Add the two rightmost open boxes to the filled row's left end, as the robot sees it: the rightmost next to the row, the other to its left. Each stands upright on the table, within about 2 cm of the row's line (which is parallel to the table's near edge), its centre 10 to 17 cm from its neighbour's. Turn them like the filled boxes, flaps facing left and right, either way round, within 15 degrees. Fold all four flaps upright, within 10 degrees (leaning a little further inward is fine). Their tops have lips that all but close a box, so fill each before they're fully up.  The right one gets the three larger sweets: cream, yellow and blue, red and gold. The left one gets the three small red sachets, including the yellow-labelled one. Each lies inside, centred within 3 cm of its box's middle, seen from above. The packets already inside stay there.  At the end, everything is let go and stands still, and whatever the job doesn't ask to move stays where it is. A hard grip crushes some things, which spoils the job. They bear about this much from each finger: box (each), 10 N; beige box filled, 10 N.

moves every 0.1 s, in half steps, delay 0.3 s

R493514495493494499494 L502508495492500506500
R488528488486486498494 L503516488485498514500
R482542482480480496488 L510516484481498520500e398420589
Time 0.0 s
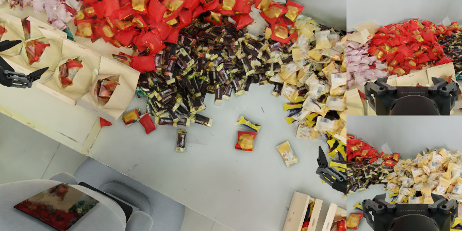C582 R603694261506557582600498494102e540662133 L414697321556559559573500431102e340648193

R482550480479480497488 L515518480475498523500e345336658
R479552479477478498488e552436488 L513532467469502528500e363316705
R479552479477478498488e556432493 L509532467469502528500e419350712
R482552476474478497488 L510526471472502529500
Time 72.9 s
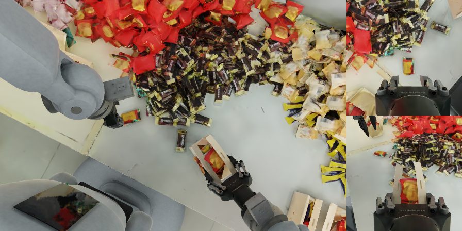C582 R531719250464571561586499551065e572605140 L465716283511599502525500403050e412569316

R539494470501536502500
R540492472501538502500
R538492473502538504500
R538494473502538504500
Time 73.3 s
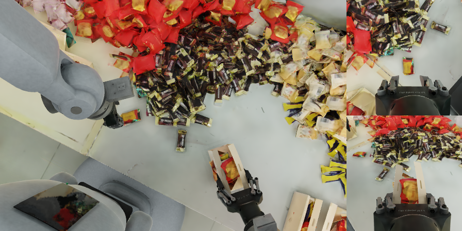C582 R543719243485571569598499522065e566599132 L465716283511599502525499403050e412569316

R543496473501538502500
R541494474503538501500
R537494476503536501500e495486498
R518494487502522504500e501490502
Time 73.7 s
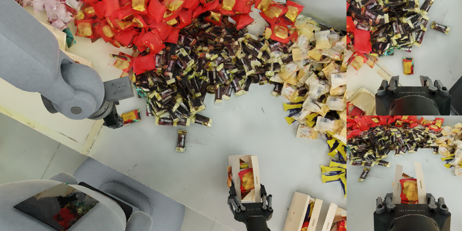C582 R553719237505571570600499494065e562595129 L465716283511599502525499403050e412569316

R512494492502516504500
R521490497503520501500
R521492492503520501500
R513490498504516503500
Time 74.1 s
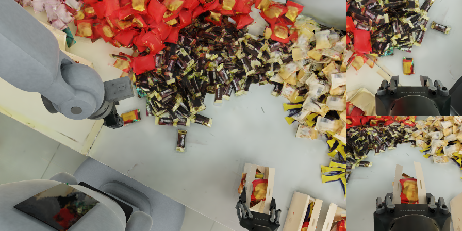C582 R559719233516571569598499478065e561594128 L465716283511599502525499403050e412569316

R511492499504512503500
R507492501504510500500
R507492501503510501500
R504494503503508501500
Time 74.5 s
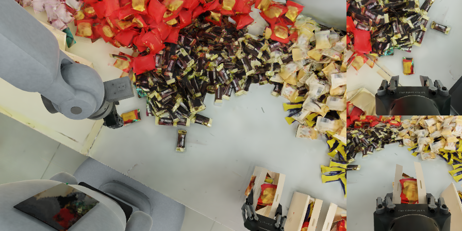C582 R564720230525571566594499466065e561593128 L465716283511599502525499403050e412569316

R505492506503508501500
R504494505504508503500
R501492506504506503500
R497492508
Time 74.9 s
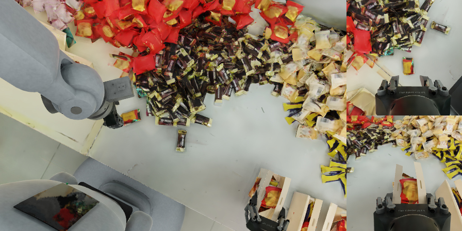C582 R566720228529571564591499459065e561594128 L465716283511599502525499403050e412569316

R495492509
R494492510
R495492509
R496492511
